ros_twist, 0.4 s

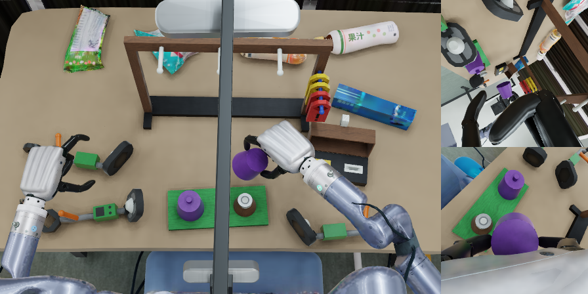R 344 -72 183, -7 57 -82, 77 56 32, 55, tips -13 84 139, -25 125 153, -27 73 96, -43 81 86, -57 79 69. L 328 284 202, 34 -84 -42, 87 11 49, 83, tips 27 69 141, 42 139 148, 37 72 86, 53 78 76, 67 77 62. Camera -72 0 1278, 38 0 -93, 1 -100 0

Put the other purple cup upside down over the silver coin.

right_twist: {linear: {x: -0.019, y: 0.011, z: -0.038}, angular: {x: -0.33, y: 0.03, z: 0.08}}
right_gripper: {position: 0.038}
right_thumb: {thumb_x: 0.000, thumb_y: 0.000, thumb_z: 0.000}
right_index: {index_x: 0.000, index_y: 0.000, index_z: 0.000}
right_middle: {middle_x: 0.000, middle_y: 0.000, middle_z: 0.000}
right_ring: {ring_x: 0.000, ring_y: 0.000, ring_z: 0.000}
right_little: {little_x: 0.000, little_y: 0.000, little_z: 0.000}
left_twist: {linear: {x: 0.004, y: 0.117, z: -0.030}, angular: {x: 0.28, y: -0.02, z: 0.22}}
left_gripper: {position: 0.087}
left_thumb: {thumb_x: 0.000, thumb_y: 0.000, thumb_z: 0.000}
left_index: {index_x: 0.000, index_y: 0.000, index_z: 0.000}
left_middle: {middle_x: 0.000, middle_y: 0.000, middle_z: 0.000}
left_ring: {ring_x: 0.000, ring_y: 0.000, ring_z: 0.000}
left_little: {little_x: 0.000, little_y: 0.000, little_z: 0.000}
